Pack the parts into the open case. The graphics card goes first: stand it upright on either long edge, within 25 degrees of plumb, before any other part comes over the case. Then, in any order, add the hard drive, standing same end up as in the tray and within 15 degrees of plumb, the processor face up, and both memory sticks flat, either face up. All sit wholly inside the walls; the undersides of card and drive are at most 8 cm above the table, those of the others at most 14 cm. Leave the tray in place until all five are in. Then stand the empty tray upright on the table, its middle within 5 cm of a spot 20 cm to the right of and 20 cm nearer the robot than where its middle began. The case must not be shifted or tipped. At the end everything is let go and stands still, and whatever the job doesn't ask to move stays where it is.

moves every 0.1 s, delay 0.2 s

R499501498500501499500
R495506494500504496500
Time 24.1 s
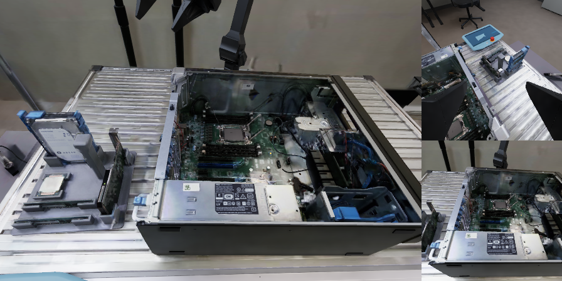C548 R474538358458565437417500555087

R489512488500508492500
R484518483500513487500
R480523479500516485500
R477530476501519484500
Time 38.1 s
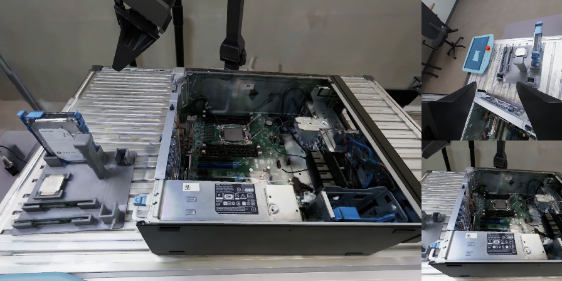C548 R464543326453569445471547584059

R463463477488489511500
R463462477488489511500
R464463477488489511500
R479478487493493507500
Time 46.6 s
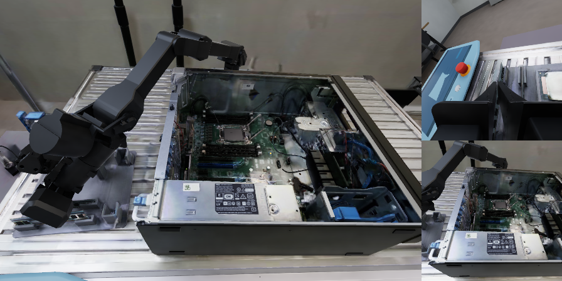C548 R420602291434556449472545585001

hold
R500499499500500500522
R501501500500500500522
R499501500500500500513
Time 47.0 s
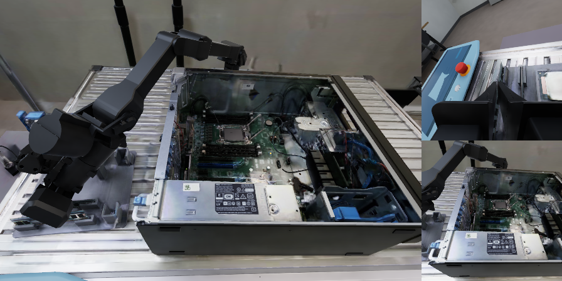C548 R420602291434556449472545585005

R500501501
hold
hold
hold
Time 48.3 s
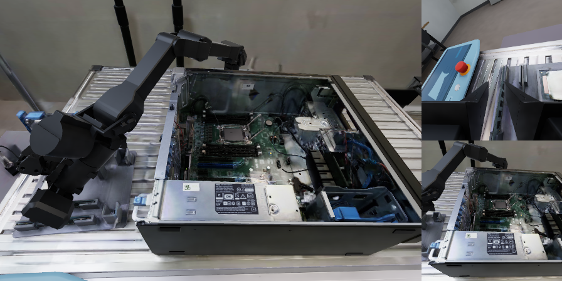C548 R420603290434556449472545585022

R501504498
R501503499
R501503499
R500504500
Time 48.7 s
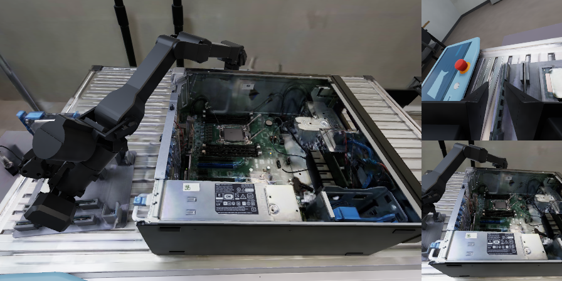C548 R421604290435556448471545585022

R500504500
R500506499
R500506499500499499500
R500504499
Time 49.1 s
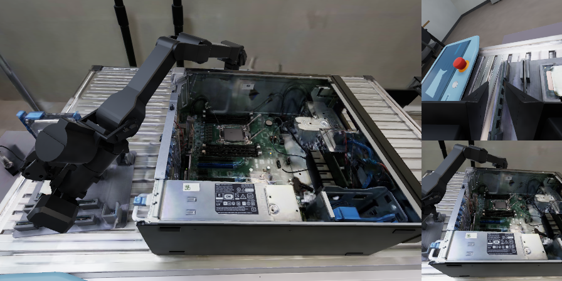C548 R421606290435556448471545585022

R501505500
R500505501501500500495
R500504500501500500495
R500504500500500499495
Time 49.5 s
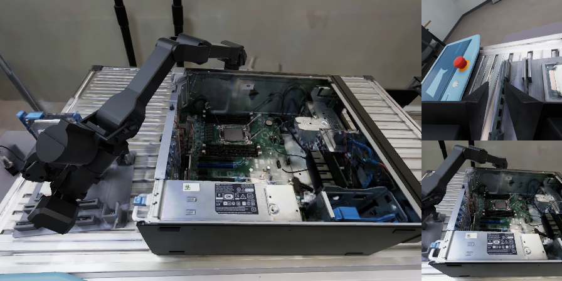C548 R421606289435555447471546584021

R500502500500500499495
R501503500500500499495
R500501500500500500495
R501501500500500500495
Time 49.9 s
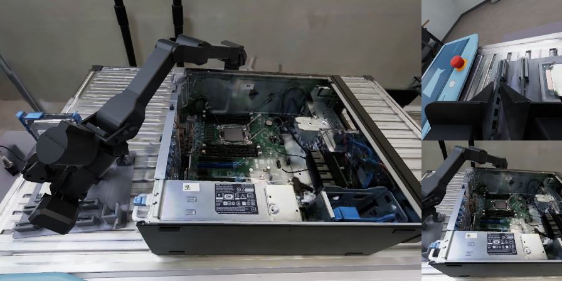C548 R421607290435556448471545585008

R500501500500500500495
hold
hold
hold
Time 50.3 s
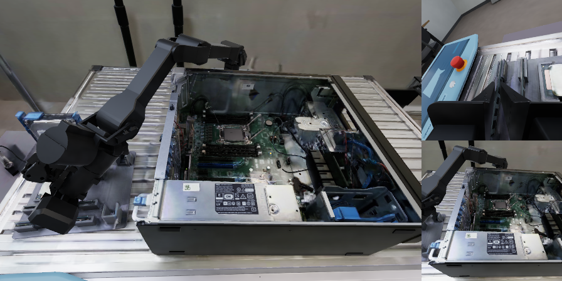C548 R421607290435556448471545584005

R500500500500500500508
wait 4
R500499500
R500498500
R500496500
R500496500
R500498500
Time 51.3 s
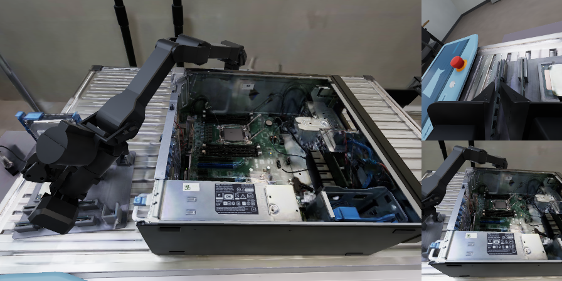C548 R421607290435556448471545584005

R500497500
R500497500
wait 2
R500498500
R500497500
R500496500
R499497501
R499497500
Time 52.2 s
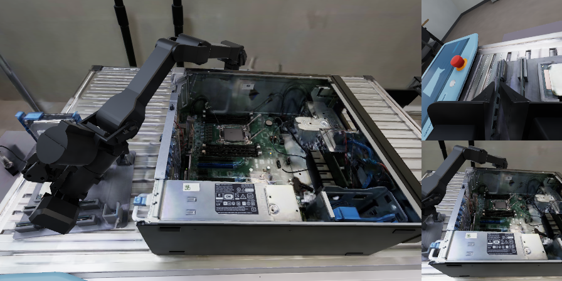C548 R421607290436556448471545585005

R500498500
R499498500
R499498500
R499498500
R499498500
R499498500
hold
R500499500500500500514
hold
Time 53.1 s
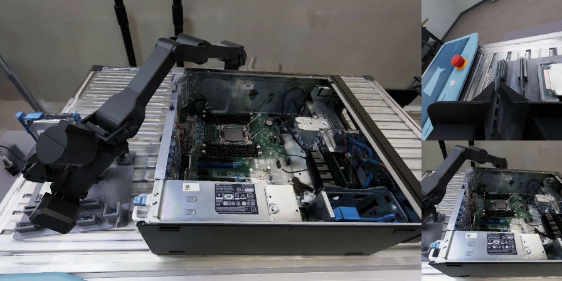C548 R421607290436557448471545585005

R500500500500500500496
R500502500501500500486
R501502501
R501502500500500500505
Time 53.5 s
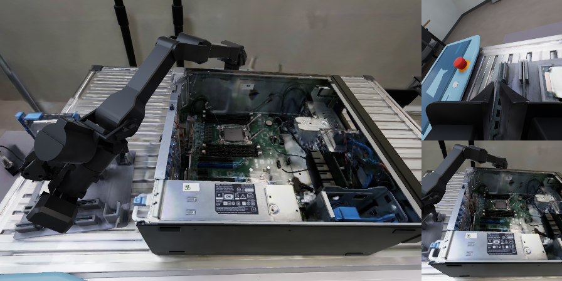C548 R421606289436556448471545584005

hold
hold
hold
hold
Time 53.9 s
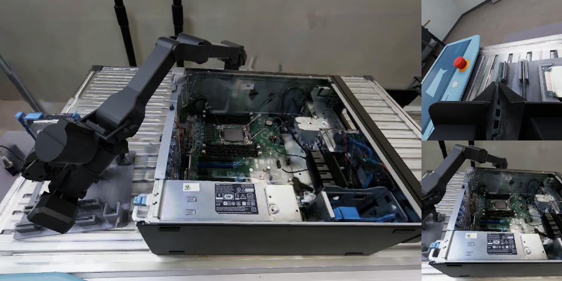C548 R421606289436556448471545584004

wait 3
R500501500500500500514
R500501500501500500514
R500499500500500500506
hold
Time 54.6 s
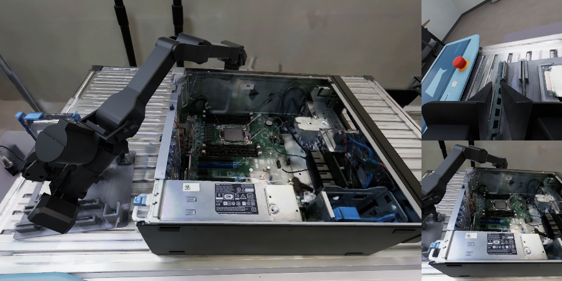C548 R421606289436556448471545584016

hold
hold
hold
R500501500501499500500
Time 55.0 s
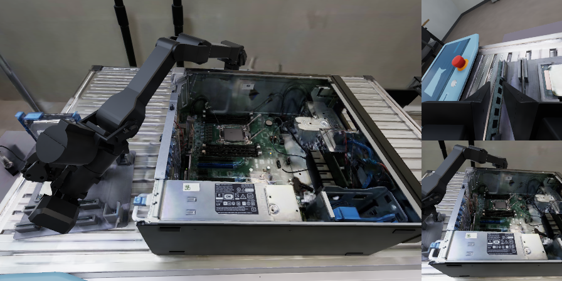C548 R421607289436556448471545584017

R501502499
R503502498
R503505499501499499500
R503506500
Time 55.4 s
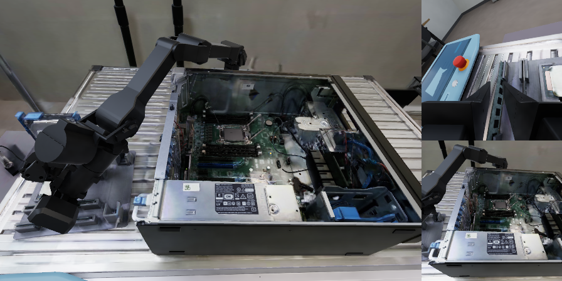C548 R421606289436556448470545584017

R502504499501498500500
R501504500501499500491
R501503500501499500491
R500503500
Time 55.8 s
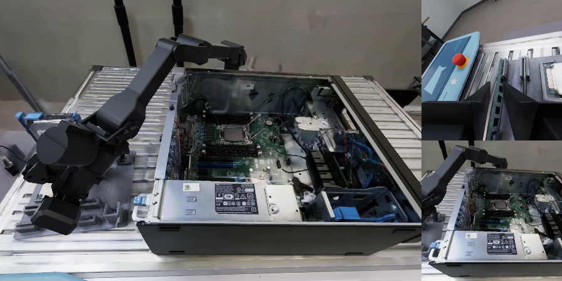C548 R422607289437557447470544584014

R501503500
hold
R501503500
R501502500
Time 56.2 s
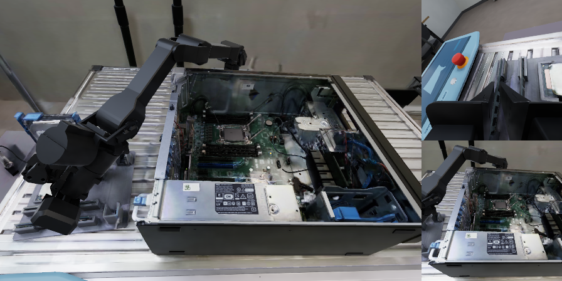C548 R422607289437557448469544585007

hold
R501502500
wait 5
R500498500
R501496500
R500492500
R499490500
R499487500
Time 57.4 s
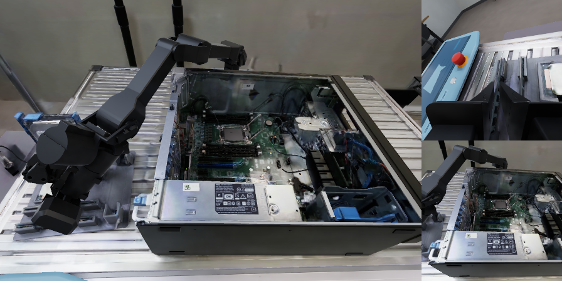C548 R422607289437557448469543585007

R499485500
R499488500
R499491499
R499495499
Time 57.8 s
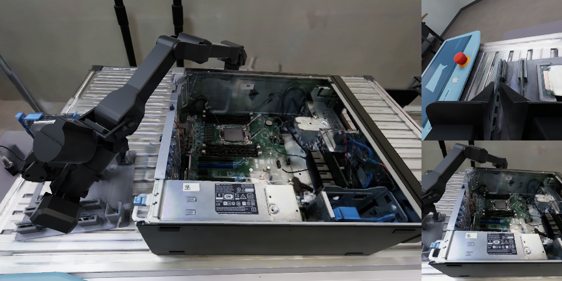C548 R423605289438559448469543585007

R499494499
R499495499
R498495500
R499495499
R499497500
R499497500
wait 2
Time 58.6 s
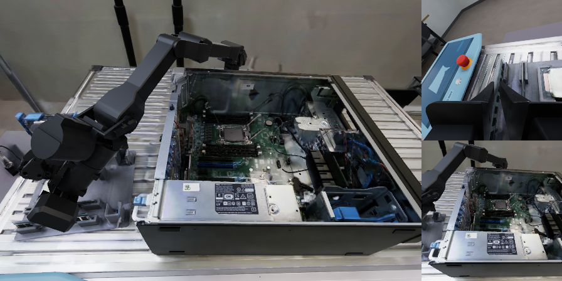C548 R422604289437558448469543585007

R500502501
hold
R500502500
hold
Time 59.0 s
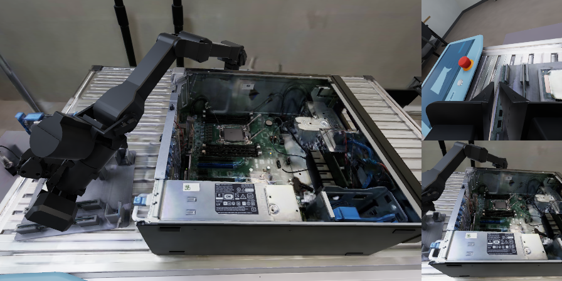C548 R422603289437557447469544584007

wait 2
R501501500502499503514
R502501500504499506514
R503501500507498508508
R503501500508498508500
R503499499507497508500
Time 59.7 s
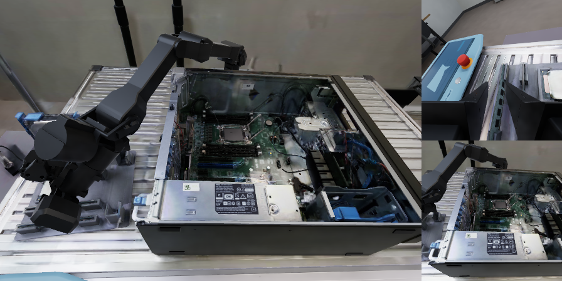C548 R423604289436557448466540585024

R502500499507498508500
R501502499505499505500
R501504499503499503500
R501504500502499502500
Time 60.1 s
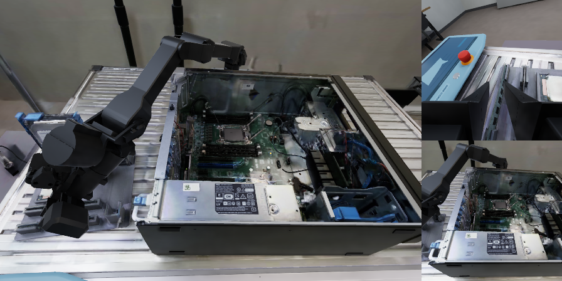C548 R424604289432554451459527587020

R500505500
R501504500501500501495
R500504500501501500495
R500506500
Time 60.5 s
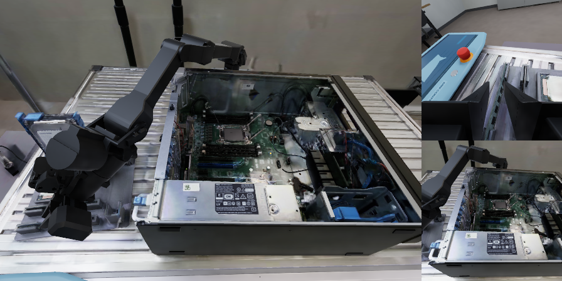C548 R424605288431554452457523587020

R500504499
R501505500
R501502500500500500495
R500501500500500500495
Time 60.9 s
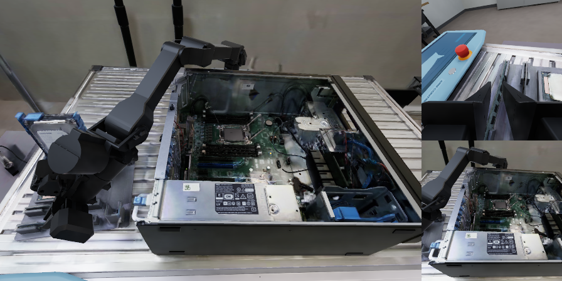C548 R424607288430554453457522588016

R500500500500500500495
R500500500500500500495
R501500500500500500495
R500501500500500500495
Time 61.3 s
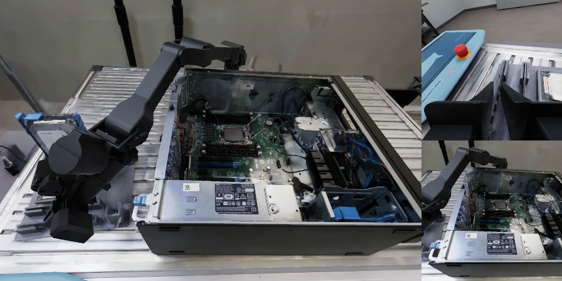C548 R424607289430554453458522588007

R500500500500500500495
R500500500500500500495
R500499500500500500509
hold
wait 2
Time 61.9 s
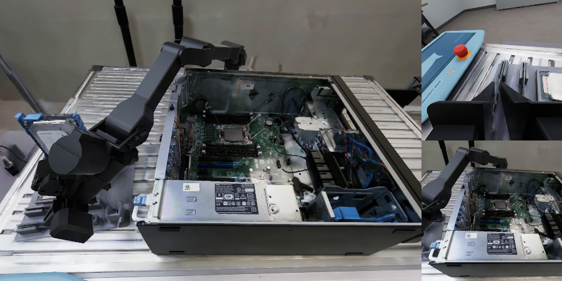C548 R424607289430554453458522588006

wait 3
R500498500
R500495500
R500492500
R500489500
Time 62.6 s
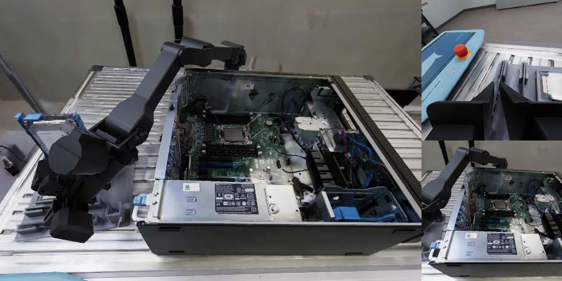C548 R424607289430554453458522588006

R500488500
R499487500
R499489499
R499492499
